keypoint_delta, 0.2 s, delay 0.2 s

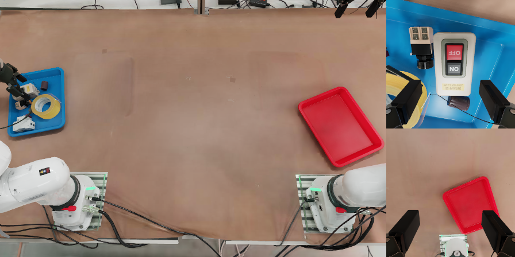R 511 609 588, 3 99 -10, 100 -4 -3, 83. L -816 974 526, 1 100 -1, -39 1 92, 83. Camera 1033, -2 95 31, 100 2 0

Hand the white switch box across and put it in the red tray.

L499541503498499501496501500
